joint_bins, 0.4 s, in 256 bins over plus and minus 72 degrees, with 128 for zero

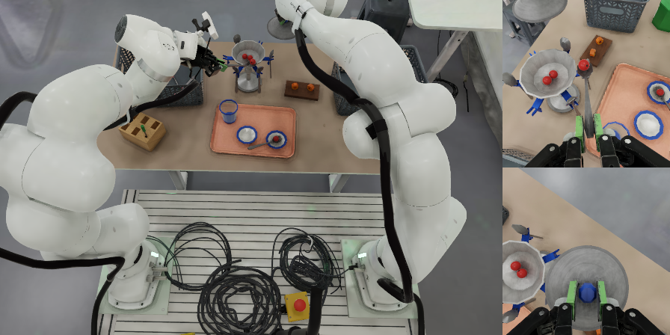R joints 46 30 -32 -76 26 126 -21, 733 -86 251, 36 24 -90, 55 -83 0, 20. L joints 20 -10 -38 -129 -64 140 90, 547 122 223, 31 -65 -70, -90 -43 0, 12. Camera -226 25 1047, 45 0 -89, 1 -100 1

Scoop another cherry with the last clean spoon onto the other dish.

128 128 128 128 128 128 128 1 120 115 131 108 114 127 141 0
